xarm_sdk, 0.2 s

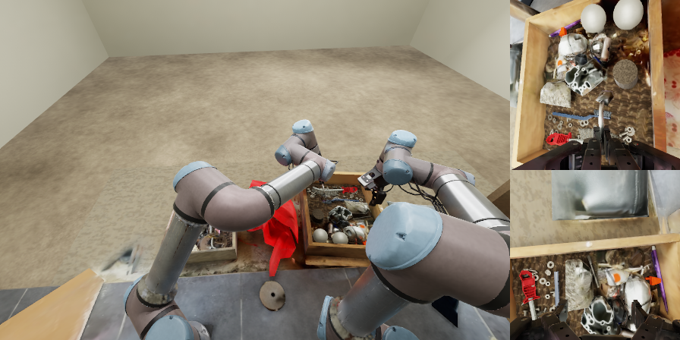R 519 -396 172, -4 1 -100, -99 14 4, 82. L 623 -212 154, -12 -41 -90, 1 91 -41, 6. Camera -47 60 922, 69 4 -72, 4 -100 -2
right.set_servo_cartesian([519.2, -395.9, 171.6, 177.6, 0.3, -98.1])
right.set_gripper_position(791)
left.set_servo_cartesian([622.7, -212.0, 154.4, -155.4, -6.1, 176.8])
left.set_gripper_position(62)

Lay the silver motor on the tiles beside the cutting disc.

right.set_servo_cartesian([432.2, -360.4, 109.2, 175.2, 0.3, -98.7])
right.set_gripper_position(795)
left.set_servo_cartesian([622.8, -212.7, 154.6, -155.3, -6.1, 176.8])
left.set_gripper_position(2)
